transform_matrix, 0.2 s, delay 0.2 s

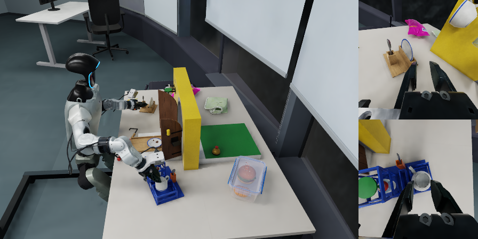R 341 -365 113, 60 6 -80, 8 -100 -1, 30. L 261 260 87, 78 53 -32, 61 -75 26, 24. Camera 367 -1108 909, 6 82 -57, 100 -8 0
right matrix: 0.799 0.082 0.596 0.341 0.059 -0.997 0.057 -0.365 0.599 -0.010 -0.801 0.113; gripper: 0.030
left matrix: 0.105 0.612 0.784 0.261 0.402 -0.747 0.530 0.260 0.910 0.259 -0.324 0.087; gripper: 0.024

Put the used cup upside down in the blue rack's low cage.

right matrix: 0.797 0.079 0.599 0.342 0.059 -0.997 0.052 -0.367 0.601 -0.006 -0.799 0.115; gripper: 0.000
left matrix: 0.131 0.691 0.710 0.259 0.377 -0.698 0.609 0.277 0.917 0.188 -0.352 0.075
